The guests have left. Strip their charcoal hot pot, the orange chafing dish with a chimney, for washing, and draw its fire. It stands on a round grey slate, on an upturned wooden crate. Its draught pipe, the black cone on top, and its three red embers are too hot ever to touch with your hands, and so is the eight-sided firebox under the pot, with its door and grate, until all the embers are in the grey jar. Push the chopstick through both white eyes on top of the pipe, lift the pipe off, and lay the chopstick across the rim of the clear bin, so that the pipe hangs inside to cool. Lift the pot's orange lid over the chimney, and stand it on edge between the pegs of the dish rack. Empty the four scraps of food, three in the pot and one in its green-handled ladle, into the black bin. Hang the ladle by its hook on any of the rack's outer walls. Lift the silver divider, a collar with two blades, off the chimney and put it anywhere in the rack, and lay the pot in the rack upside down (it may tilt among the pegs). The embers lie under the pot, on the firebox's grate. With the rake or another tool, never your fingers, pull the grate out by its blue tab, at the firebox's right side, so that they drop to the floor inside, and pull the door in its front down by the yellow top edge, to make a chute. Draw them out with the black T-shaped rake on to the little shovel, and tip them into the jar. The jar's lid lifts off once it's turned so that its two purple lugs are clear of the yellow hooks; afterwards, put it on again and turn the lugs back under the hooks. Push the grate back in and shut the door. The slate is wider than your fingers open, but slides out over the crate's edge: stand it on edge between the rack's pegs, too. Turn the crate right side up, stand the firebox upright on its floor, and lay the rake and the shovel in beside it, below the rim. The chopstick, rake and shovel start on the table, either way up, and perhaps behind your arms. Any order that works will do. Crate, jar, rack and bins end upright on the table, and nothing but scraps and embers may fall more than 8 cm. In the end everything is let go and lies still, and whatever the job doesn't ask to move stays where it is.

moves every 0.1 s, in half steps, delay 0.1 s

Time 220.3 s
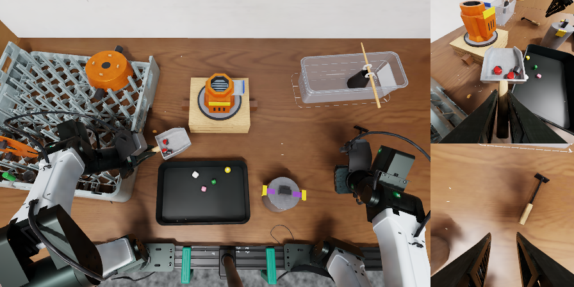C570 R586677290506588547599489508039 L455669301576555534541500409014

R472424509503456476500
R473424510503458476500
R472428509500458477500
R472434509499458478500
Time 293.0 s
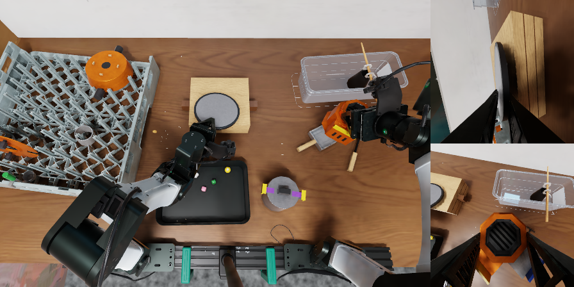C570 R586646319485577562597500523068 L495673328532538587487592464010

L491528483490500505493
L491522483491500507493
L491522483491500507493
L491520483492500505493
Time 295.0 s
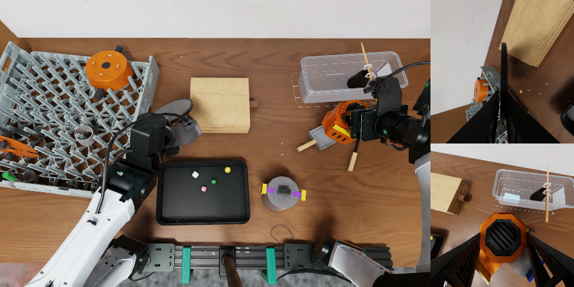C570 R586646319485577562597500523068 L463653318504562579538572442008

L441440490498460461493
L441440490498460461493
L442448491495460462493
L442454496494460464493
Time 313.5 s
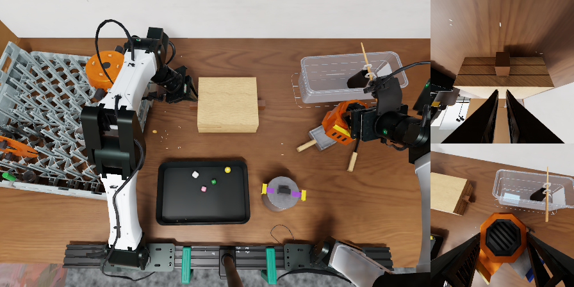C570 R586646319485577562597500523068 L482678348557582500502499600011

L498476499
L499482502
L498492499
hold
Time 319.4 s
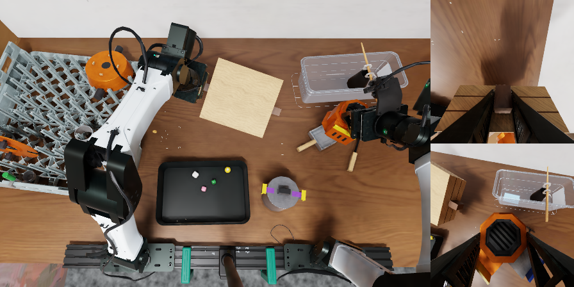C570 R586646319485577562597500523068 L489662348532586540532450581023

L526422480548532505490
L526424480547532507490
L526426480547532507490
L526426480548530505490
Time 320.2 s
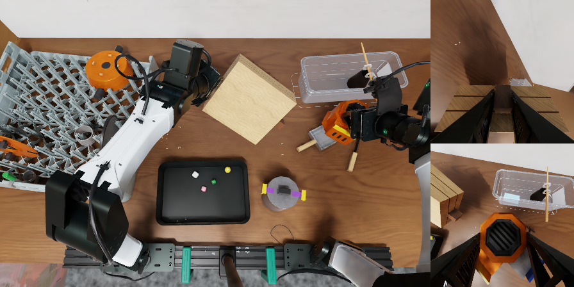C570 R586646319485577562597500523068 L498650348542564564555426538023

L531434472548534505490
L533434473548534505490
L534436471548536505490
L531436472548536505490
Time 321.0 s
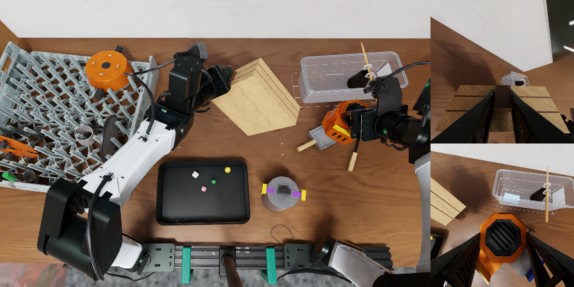C570 R586646319485577562597500523068 L506642347558536573565425485023

L534458471547536507490
L532464470546534509490
L532474475545534511490
L531486476545534511490
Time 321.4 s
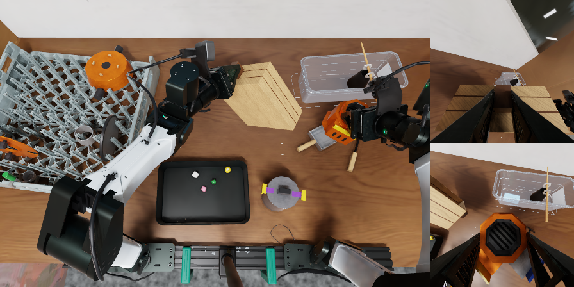C570 R586646319485577562597500523068 L511636346568520570563434458023

L527494479544534512490
L522496478544532512490
L522490478544532512490
L521484480547530512490
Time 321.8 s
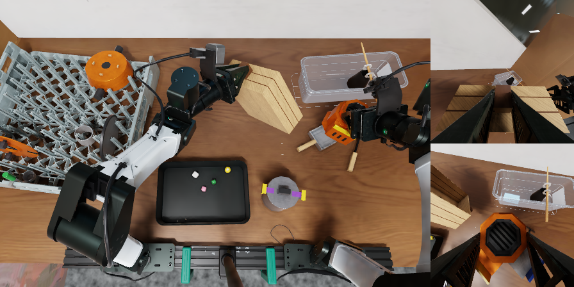C570 R586646319485577562597500523068 L516635345578508562557449435023

L519482484549530511490
L518480485552530510490
L517480487552530510490
L520476486552530510490
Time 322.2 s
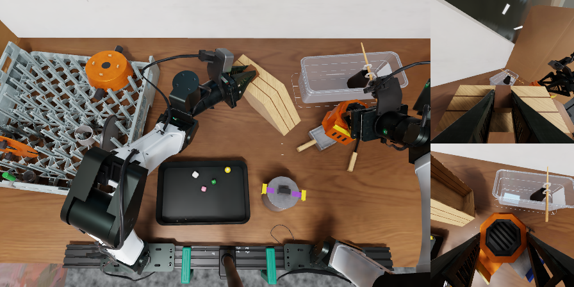C570 R586646319485577562597500523068 L521637343586499551548467419023

L519470488555530510490
L517468487558530509490
L513480489550524507490
L509492489542520504490
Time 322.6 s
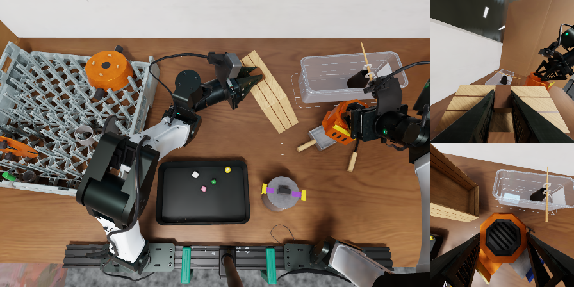C570 R586646319485577562597500523068 L525638342593493537536488407023

L503490490528512503490
L497490493520506502490
L493484496516504500490
L492486498514502499490
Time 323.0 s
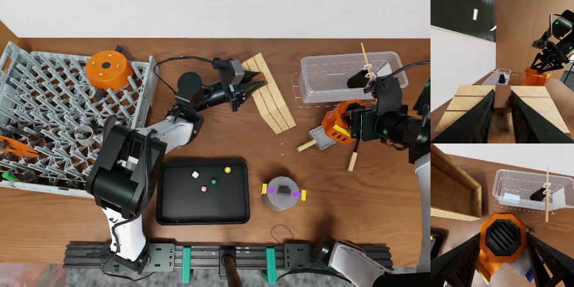C570 R586646319485577562597500523068 L527641341595492529529496404023

L491492499513500498490
L489494498512500500490
L489496498510500499490
L489498498509500501490
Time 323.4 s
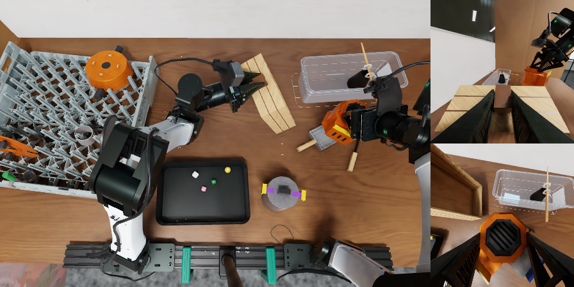C570 R586646319485577562597500523068 L527642341595492529529498404023

L489496498507498500490
L492494498504498500490
L492496498
L492494498
L492494498
L491494499
L492494498
L492494498
L492496498
L492496498
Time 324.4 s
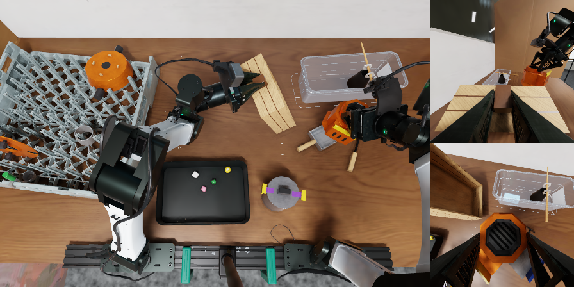C570 R586646319485577562597500523068 L527642341596491528528499404023

L494494499
L495494501
L495494501
L495494501
L495494501
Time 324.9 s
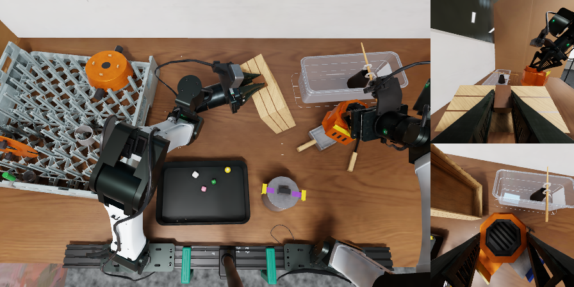C570 R586646319485577562597500523068 L527642340596491528528500404023

L495494501
L496494502
L496494502
L498494503
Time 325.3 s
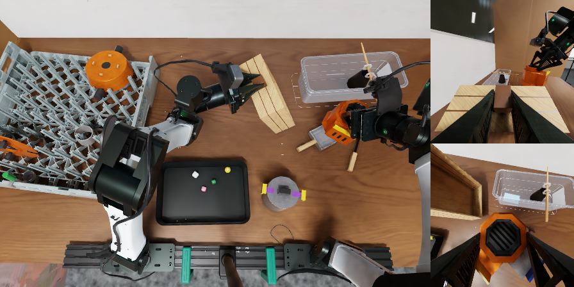C570 R586646319485577562597500523068 L527642340595491528529501404023

L499494502
L500494500
L500494500
L502494501
L502496501
L502496501
L502494501
L502496501
L478512494497500510508
L454528487493500519500
L436546478492500528500
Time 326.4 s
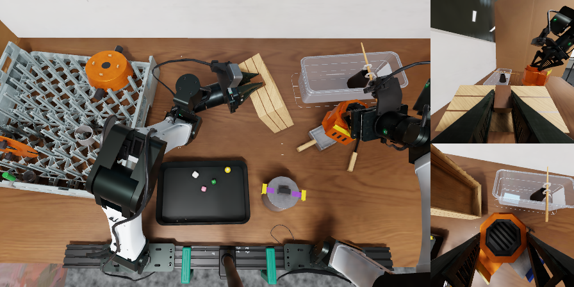C570 R586646319485577562597500523068 L525643341595494530530499405023

L436556471495504532500
L442562465497508533500
L444570464498508534500
L464558471503510525500
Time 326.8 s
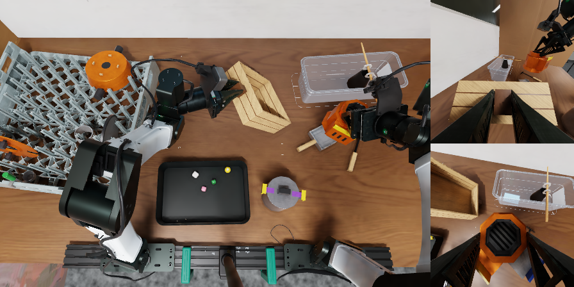C570 R586646319485577562597500523068 L513649338594513533533495406023

L463562473503510525500
L457570474499508529500
L461564479499506525500
L465566481500508528500
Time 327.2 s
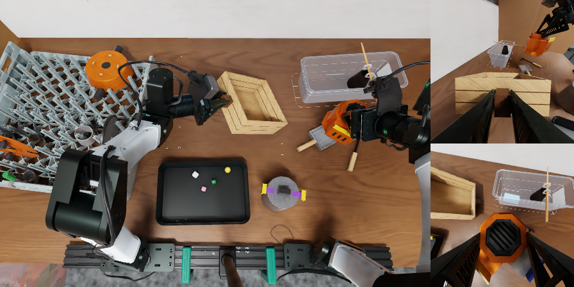C570 R586646319485577562597500523068 L505657335591528530533496406023

L460576481495506532500
L471560490497504524500
L476558493499506525500
L473566491495506527500
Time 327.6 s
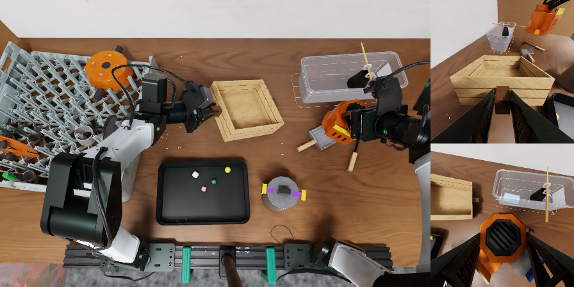C570 R586646319485577562597500523068 L497666332586543529532498405023

L478556494497504521500
L485554498496506519500
L488560500493506519500
L492552502495506513500
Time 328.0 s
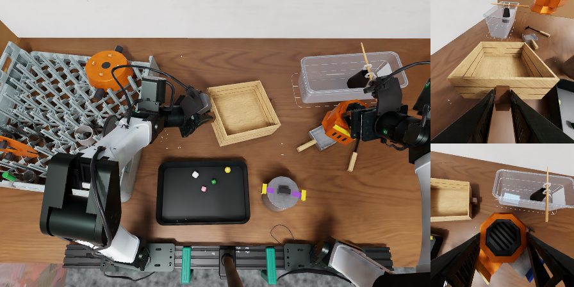C570 R586646319485577562597500523068 L493673330579555527533500405023

L496554502495506513500
L498554499493506512500
L497556498492504514500
L501548498494504510500
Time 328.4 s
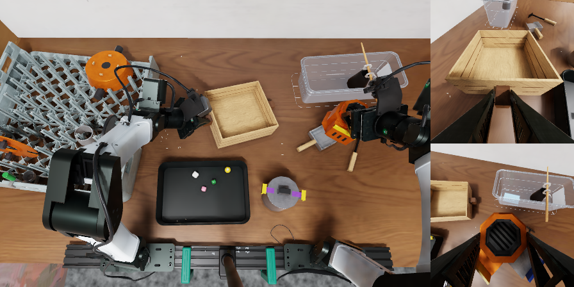C570 R586646319485577562597500523068 L491678330575561526532501405023

L503546499492504509500
L503546499492504509500
L504548498491504511500
L503546499494506510500
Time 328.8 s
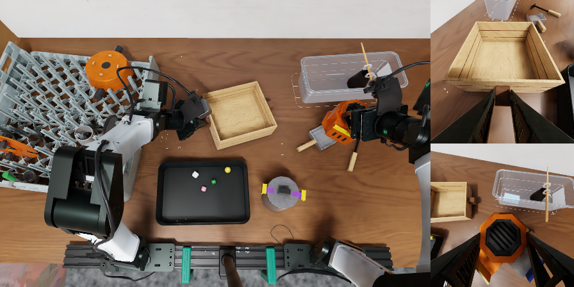C570 R586646319485577562597500523068 L490681329572565525532501405023

L503546499494504510500
L503546499494504510500
L504542500493504508500
L504538500491504507500
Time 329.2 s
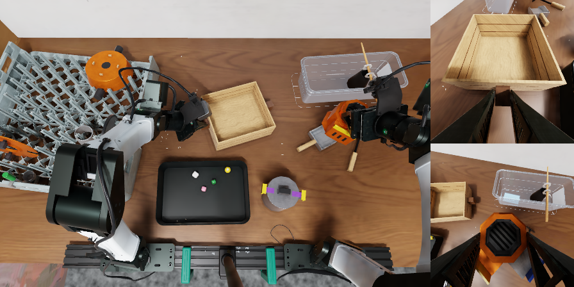C570 R586646319485577562597500523068 L489683329570567525532501405023

L507532500492504505500
L509528501496504502500
L509528501495504501500
L510526499495504501500
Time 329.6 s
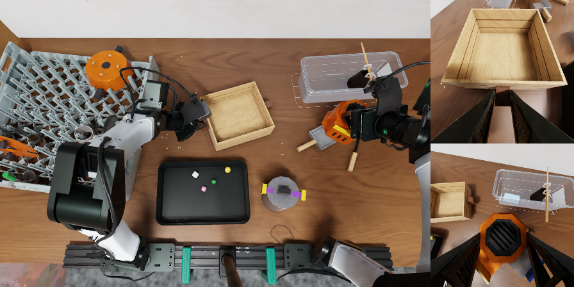C570 R586646319485577562597500523068 L488685329568569524532501405023

L510522499
L509516496
L508514495
L506514494
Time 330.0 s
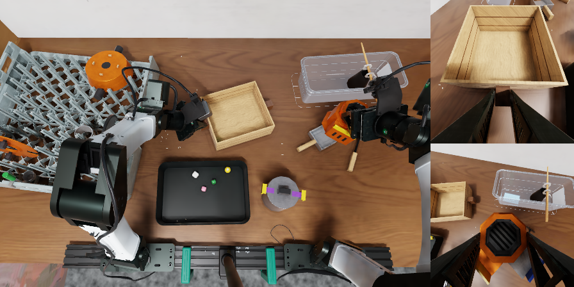C570 R586646319485577562597500523068 L488686330568569523532501405023

L507514492
L507514492
L505514491
L497498501500500500517
L489482507504496500517
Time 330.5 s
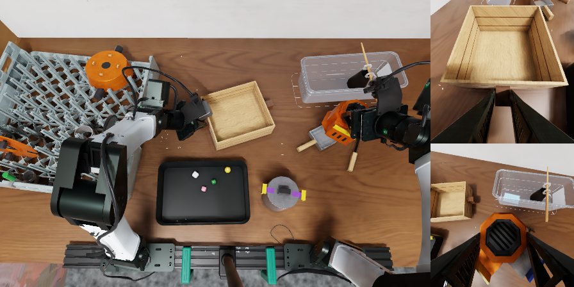C570 R586646319485577562597500523068 L488686330568570523531501405026

R472500511500488500490 L490478508505496499509
R445498525500478500490 L494476506505498496500
R422496537501470498490 L498474503504500493500
R438494533503476499490 L501474503504500493500
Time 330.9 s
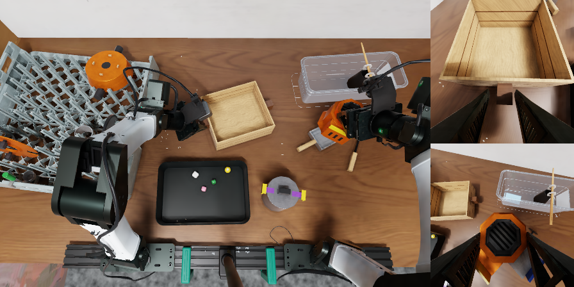C570 R581647320482578560596500529068 L487687331566571524532502405039

R440488534505476499490 L502474501504500493500
R436484536505474499490 L502474501504500493500
R430486539505470499490 L502474501504500493500
R424488538505468499490 L489458496502500492500
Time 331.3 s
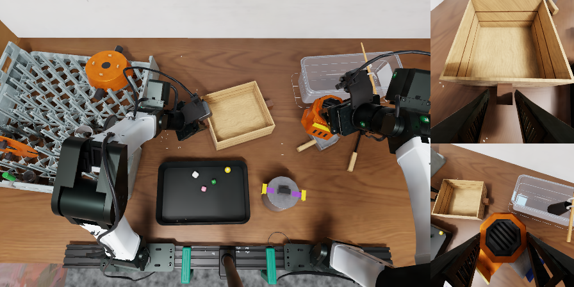C570 R570648324474578557591501541068 L488687331566571524532503405039

R418490535507468500490 L474446489502500492500
R421488534507468500490 L468450488501500494500
R420488532506468501490 L471438490503502495500
R422488533504468500490 L477426488
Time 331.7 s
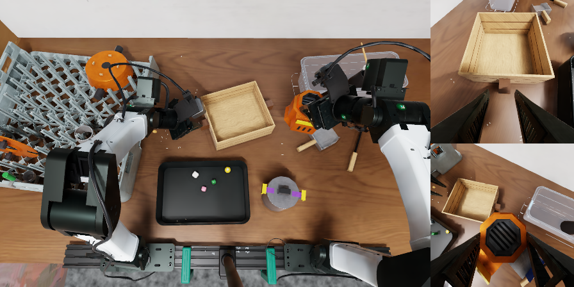C570 R558649328466578552583500555068 L484680329568569525533501406039

R419490531503468502490 L479412492505504496500
R412492531503466502490 L474418482510498492500
R407494526501464503490 L468434464509490485500
R415494521501466503490 L470458452503488483500
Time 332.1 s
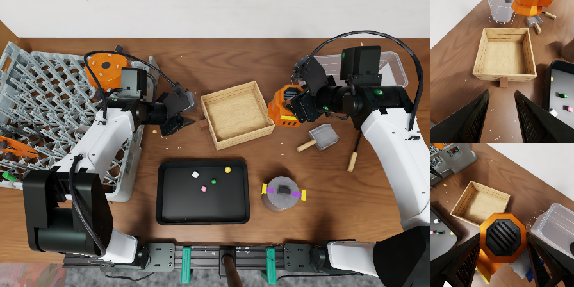C570 R546649333458578546574499567068 L479666327569567528534503406039

R414492523502466504490 L470472438498484480500
R411492524503466502490 L469476435498482476500
R416490524503468502490 L470478438498482476500
R412492522502464504490 L470472438500482472500
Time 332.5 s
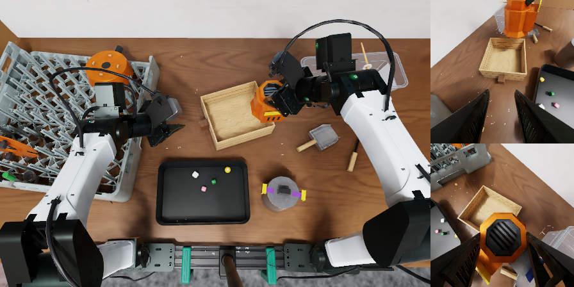C570 R534650337452578539562500578068 L473658319572558538543506410039

R410494521502464504490 L469474435499480471500
R416494520504466505490 L472478439498482473500
R438508510502474504490 L479480445498484473500
R460516501500482504490 L484490453494488475500
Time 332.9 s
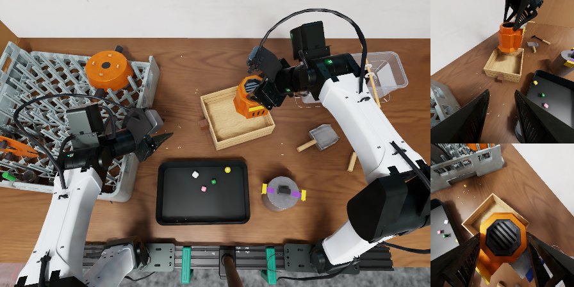C570 R522651340446578531549499587068 L466651310573547550554507416039

R477522500501488503490 L486496457491490476500
R480522502501490503490 L489500463491492480500
R480524495498492503490 L492506467490494482500
R481532489493492503490 L496510472490494485500
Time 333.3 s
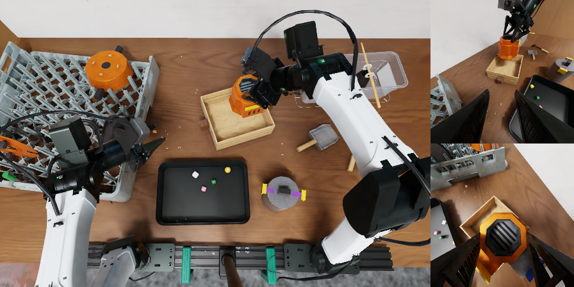C570 R520652342445577531546497589068 L463646305573539556559505420039

R480536486493492503490 L497514477489496487500
R486528485492494502490 L499516486489498491500
R491520483492494502490 L501518494490500494500
R495510485493496503490 L501520498490500497500
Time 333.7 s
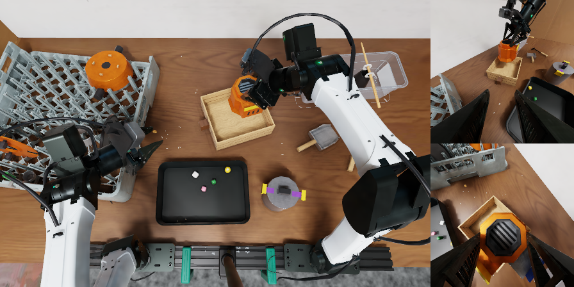C570 R519653342444577531546497589068 L462645303573537558561503421039

R498508485493496503490 L500518500490500497500
R498508485493496503490 L500518500490500497500
R496508484493496503490 L500518500490500497500
R495508485495496504490 L500518500490500497500
R495506485495496504490 L500518500490500497500
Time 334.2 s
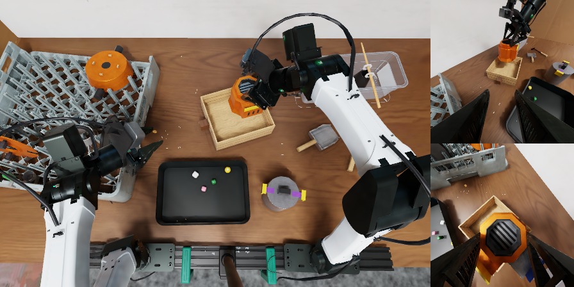C570 R519654342445577531546497589068 L462645303573537557561503421039

R495508485493496503490 L500514500492500498500
R495506485496496502490 L501508498
R496506488496496502490 L501504498
R496504491
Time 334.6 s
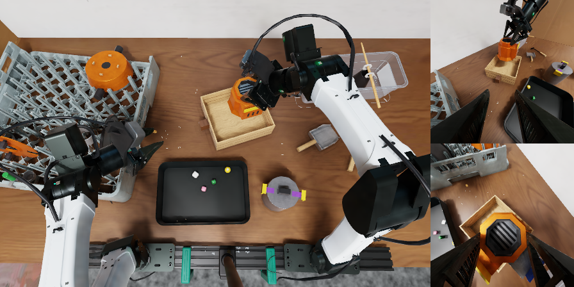C570 R519654341444577529545499589068 L462647303573538556561499421039

R498498496
R499496497
hold
hold
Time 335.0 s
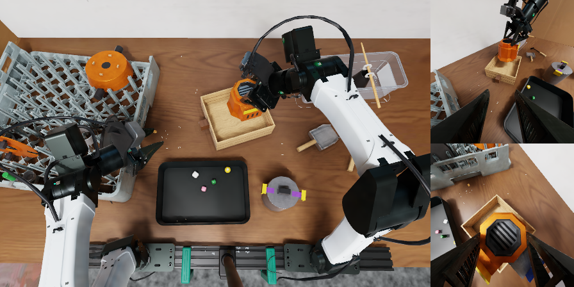C570 R519655340443577528544500590068 L462647303573538556561499421039

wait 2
R503516499
R504534500
R509546501
R508548502
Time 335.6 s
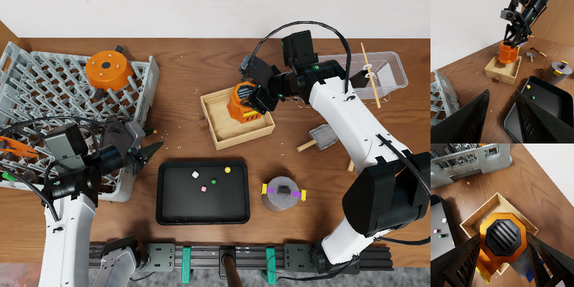C570 R519659340443577527544501590068 L462647303573538556561499421039

R513548505
R516550505500504500490
R522546502
R524540498
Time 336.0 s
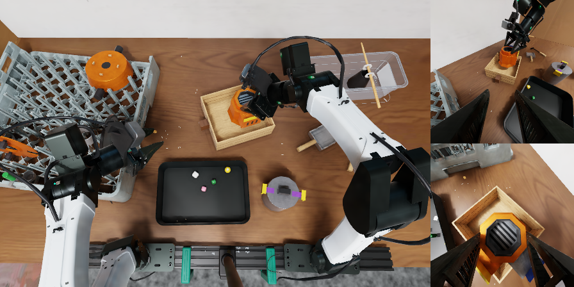C570 R520666339443577528544500590068 L462647303573538556561499421039

R524532498500502500490
R524526498
R522522499
R520518498504500500490
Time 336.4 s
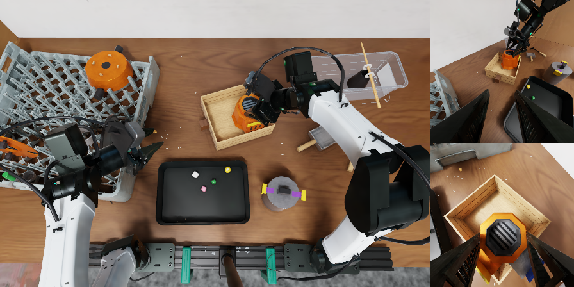C570 R524672338444578527545501589068 L462647303573538556561499421039

R513516501
R508514502
R504510505
R501510505
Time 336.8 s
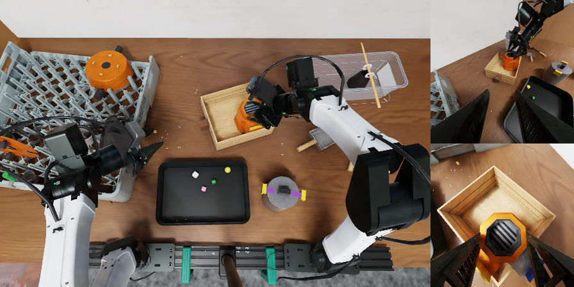C570 R525676337444578528544500590068 L462647303573538556561499421039

R502514504501502503490
R503518502
R502518501498500499490
R498518499
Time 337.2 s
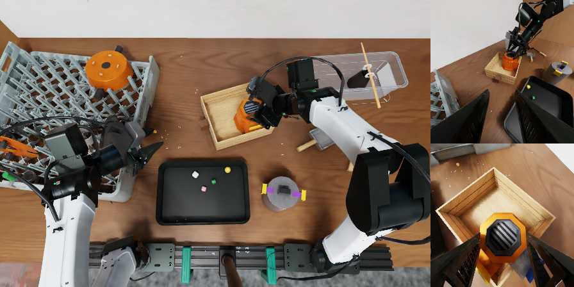C570 R525676338442577529544499590068 L462647303573538556561499421039

R500518500
R502518501
R503518502
R503518502
R503518502
R502518501
R504518500
R504516500
R504516500
R503516499
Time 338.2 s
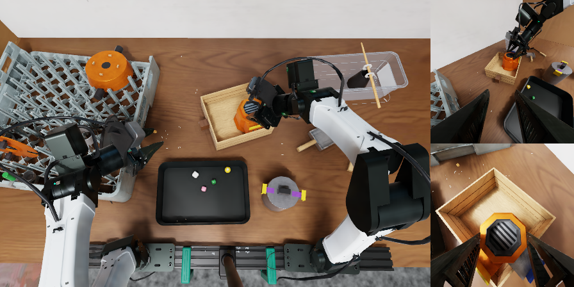C570 R525676338442576529544499590068 L462647303573538556561499421039

R504516500
R504516500
R504516500
R500498500501500498522
R497480501504500500522
R498480499504500500519
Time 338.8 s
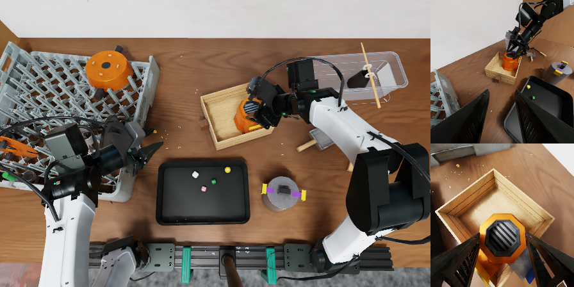C570 R525676338442575530544498590079 L462647303573538556561499421039

R500486493
R500486493
R501486491
R505458491
R511430493
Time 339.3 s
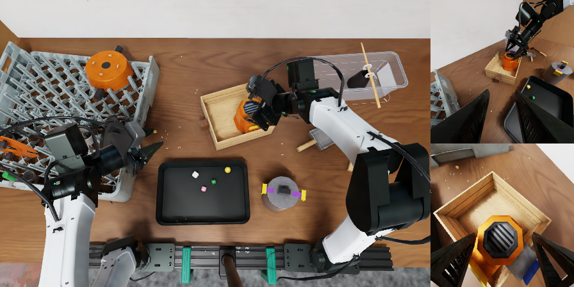C570 R525675339441575530544498590089 L462647303573538556561499421039

R517394494
R521366501513500501500
R535388493507514500500
R543422486502526497500
